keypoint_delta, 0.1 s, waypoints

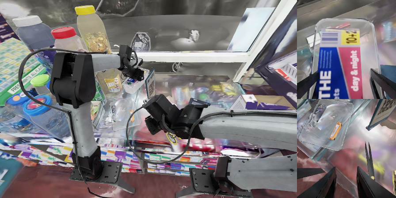R -4 432 280, -38 73 57, 83 0 55, 35. L -89 423 610, 31 77 56, 88 0 -48, 76. Camera 559, -3 72 69, 100 4 0

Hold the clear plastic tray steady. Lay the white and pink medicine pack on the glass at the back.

R500487496489490504495490511 L523519550508500465550501489
